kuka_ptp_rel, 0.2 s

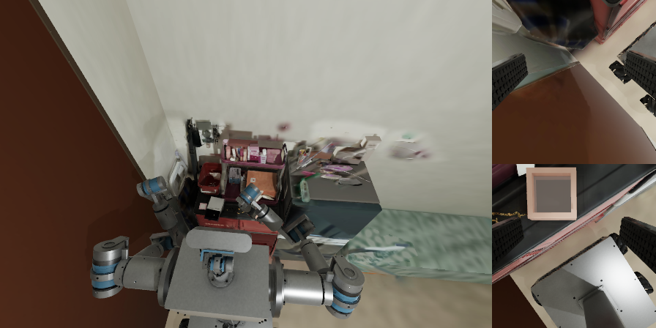R joints 153 -101 -136 -81 21 127 83, 417 -96 76, 28 -19 -94, -55 -84 0, 92. L joints 46 100 73 111 -158 134 70, 406 388 121, 27 -2 -96, -68 -71 -18, 93. Camera -123 -63 1204, 64 3 -77, 8 -100 3

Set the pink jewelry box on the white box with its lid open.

R: PTP_REL {A1 -0.11, A2 0.44, A3 0.29, A4 10.28, A5 -2.25, A6 -9.95, A7 -4.72}
R: GRIP(92.8)
